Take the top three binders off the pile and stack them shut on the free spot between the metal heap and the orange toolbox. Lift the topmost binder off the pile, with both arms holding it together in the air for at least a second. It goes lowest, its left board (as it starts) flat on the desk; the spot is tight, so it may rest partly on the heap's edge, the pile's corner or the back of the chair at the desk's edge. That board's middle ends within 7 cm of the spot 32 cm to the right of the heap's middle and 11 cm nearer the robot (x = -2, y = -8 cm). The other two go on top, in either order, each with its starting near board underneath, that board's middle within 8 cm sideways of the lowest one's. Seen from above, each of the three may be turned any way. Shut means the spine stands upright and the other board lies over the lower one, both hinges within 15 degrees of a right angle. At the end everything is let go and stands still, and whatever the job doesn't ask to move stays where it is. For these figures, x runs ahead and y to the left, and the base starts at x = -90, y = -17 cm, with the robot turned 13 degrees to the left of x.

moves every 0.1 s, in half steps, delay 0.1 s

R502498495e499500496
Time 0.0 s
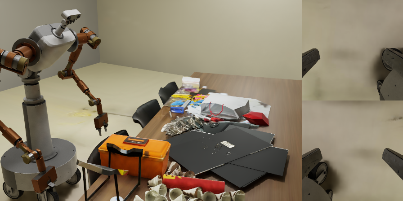C519 R348794651513599498463503407084e268678671 L399793862510599494466498406084e330668893

R505496483497498497500e493498487 L493500498
R514492461492494490500e487496471 L493500498
R522484441488490485500e481492452
R526476425486486484500e477488436
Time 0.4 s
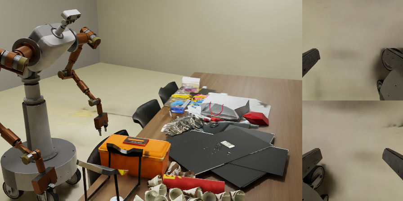C519 R351792643519598494467501406084e267678666 L399793862510599494466498406084e330668893

R534466411483482481500e476484421
R541454405479480478500e473476406
R544444404479476476500e473468395
R547432405480472473500e474456384
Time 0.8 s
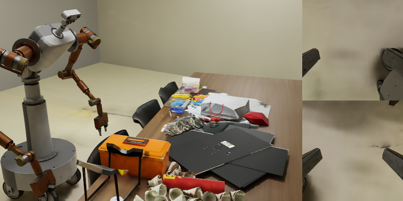C519 R361783624537592484480491402084e262673647 L399793862510599494466498406084e330668893

R549422411479470471500e477444375
R546412420479466471500e483432368
R542402432482462473500e490418364
R538396444484462472500e498404363
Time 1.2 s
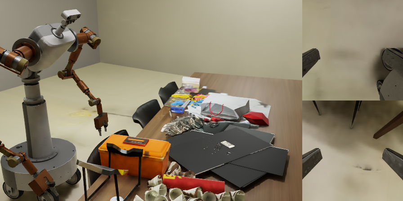C519 R372764606560578483501478402084e258660620 L399793862510599494466498406084e330668893

R528392458486460473500e509390363
R520390472488460477500e522378369
R512388479491462480500e535368377
R504386486491460482500e550358385
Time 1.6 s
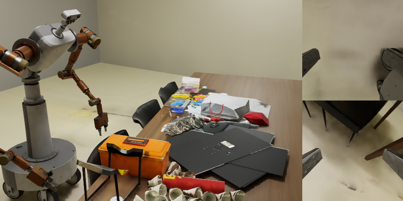C519 R379739598578563497524466409084e262636591 L399793862510599494466498406084e330668893

R497386491494462483500e566350394
R490388491497468486500e579348411
R488388491499468490500e591348427
R490388489499470492500e601350443
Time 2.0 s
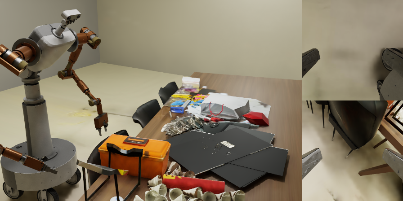C519 R379714597583553518543459420084e276604570 L399793862510599494466498406084e331668893

R493386487497474491500e613352460
R498390488497478492500e617362478
R505388485495478493500e623366495
R508394487496482495500e626378508
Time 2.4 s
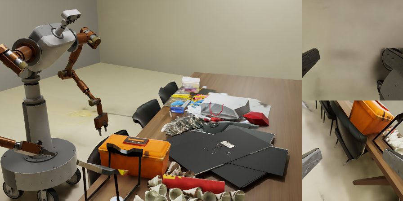C519 R378689594582547533554454430084e300573563 L399793861510599494465498406084e331668893

R515394488495484493500e623392522
R521400488494486494500e620402532
R529404492494486494500e615414542
R532410495494488494500e608426547
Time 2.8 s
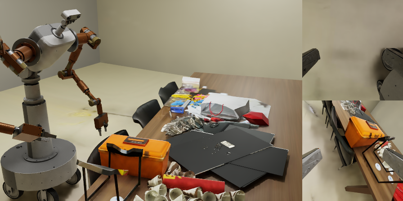C519 R383666592580544541560448438084e326550568 L399793861510599494465498406084e331668893

R534418499491490493500e597438551
R530428502491490493500e585450548
R531436504494490494500e574460548
R525448506494494496500e560470542
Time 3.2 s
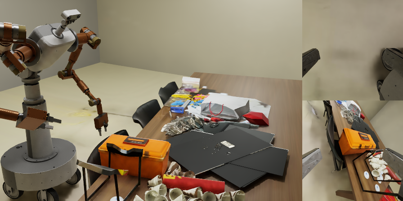C519 R390648592579542545561442446084e346537578 L399793861510599494465498406084e331668893

R521460505496496495500e546478534
R517472505497496497500e534488524
R507486502e517492513
R500496500e503500503
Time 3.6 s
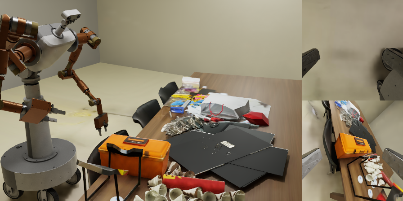C519 R394640594579541546561438451084e355533585 L399793861510599494465498406084e331668893

hold
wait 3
L508498487499502498500e504504499
L528492454496510495500e516514492
L553482409491518493500e533526484
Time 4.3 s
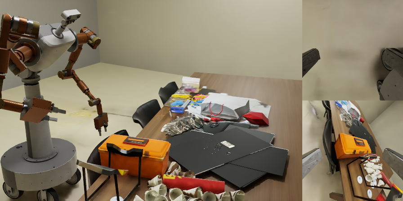C519 R395640594579541546561438451084e356532586 L400792859510599494464498407084e332669892

L581468363487526488500e551540477
L598450327485534482500e568548470
L609428298486542478500e583552458
L610404276486546473500e596554449
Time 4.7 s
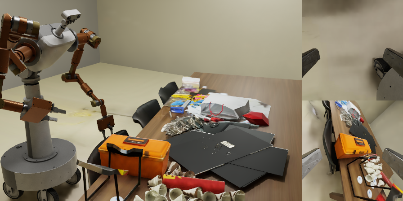C519 R395640594579541546561438451084e356532586 L417784828518597481444494418084e343677887

L604378268484550467500e608550445
L593354265484554461500e618544439
L574336277489554457500e626536432
L553318284491556452500e635526425
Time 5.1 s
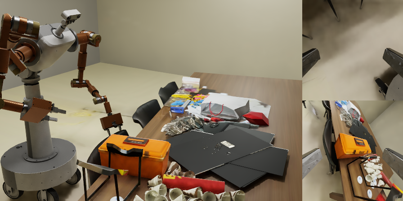C519 R395640594579541546561438451084e356532586 L437756778530587462416506446084e367687875

L533314306492556448500e636514422
L511314326496554446500e635502420
L493322356499548443500e635488420
L479332380499546443500e628478425
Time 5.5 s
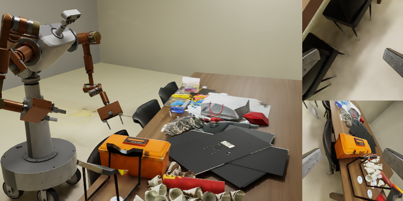C519 R395640594579541546561438451084e357532586 L442717738542571444410539482084e395689858

L471352406501542444500e621468429
L466372427502538446500e612460433
L467394448505532447500e602456441
L468412465504526452500e589452445
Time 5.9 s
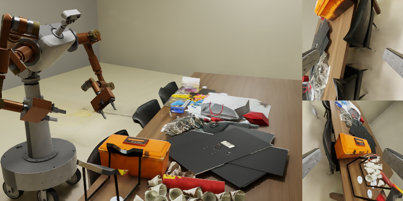C519 R395640594579541546561438451084e356532586 L434687719549554431432573509084e420682844

L474430475504522456500e577454454
L478446485506518462500e563458463
L485460493505514471500e549464470
L489472493503510480500e536474481
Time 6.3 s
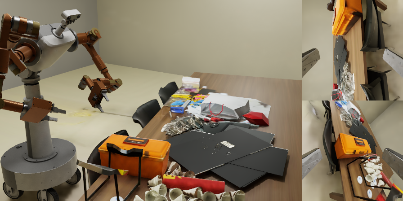C519 R395640594579541546561438451084e356532586 L428673715552541425460589520084e435674835

L497486497502506489500e519484489
L499494498e508494497
L500500500
hold
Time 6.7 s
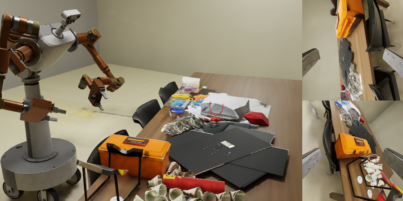C519 R395640594579541546561438451084e357532586 L427670714552538423467592523084e439670832

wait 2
B505499500
B510499500
B515498500
B518498500
B519497501
B519497501
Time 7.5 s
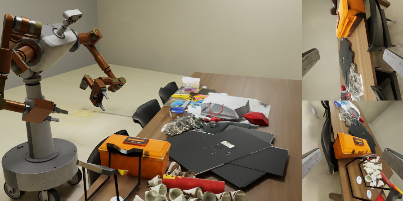C519 R398640593579541546561438451084e360532584 L430670713552538423467592523084e442670831

B518497501
B518497500
B518497501
B518497501
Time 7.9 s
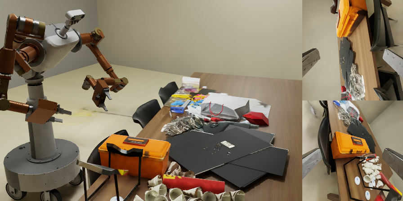C519 R402640590579541546561438451084e364532582 L435670711552538423467592523084e447670829

B519497501
B519497501
B519497501
B519497501
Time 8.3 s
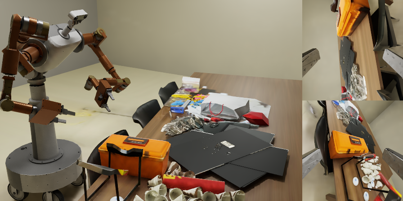C519 R407640588579541546561438451084e369532580 L439670709552538424467592523084e451670827

B518497501
B518497501
B518497501
B519497501
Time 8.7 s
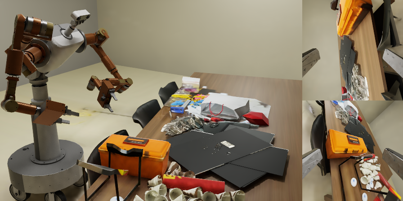C519 R412640586579541546561438451084e374532578 L444670707552538424467592523084e455670825

B519497501
B519497501
B519497501
B519497501
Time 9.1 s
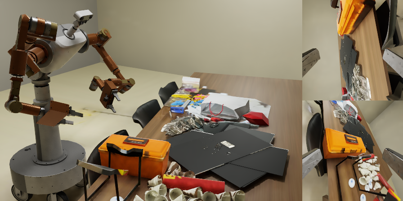C519 R417640584578541546561438451084e378532576 L449670705552538424467592523084e460670823

B518497501
B518497501
B518497501
B519497501
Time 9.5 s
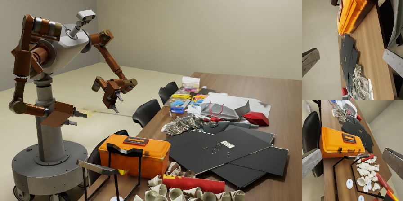C519 R421640582578541547561438451084e383532574 L453670703552538424467592523084e464670821

B519497501
B519497501
B519497501
B519497501
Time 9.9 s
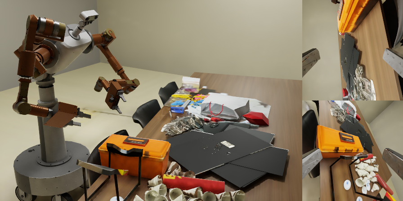C519 R426640580578541547562438451084e388532572 L458670701553538424467592523084e469670819

B518497501
B518497501
B518497501
B519497501
